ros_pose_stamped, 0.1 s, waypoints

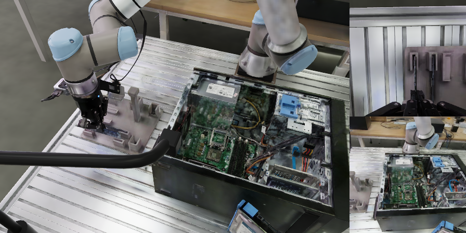R 524 -406 66, 0 5 -100, -100 0 0, 3. Camera 929 -8 721, -61 -23 -76, -35 94 0
pose: {position: {x: 0.5239, y: -0.4063, z: 0.0657}, orientation: {x: -0.708, y: 0.706, z: 0.018, w: 0.018}}
gripper: {position: 0.0035}

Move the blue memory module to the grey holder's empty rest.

pose: {position: {x: 0.5242, y: -0.4079, z: 0.0590}, orientation: {x: -0.708, y: 0.706, z: 0.017, w: 0.019}}
gripper: {position: 0.0001}
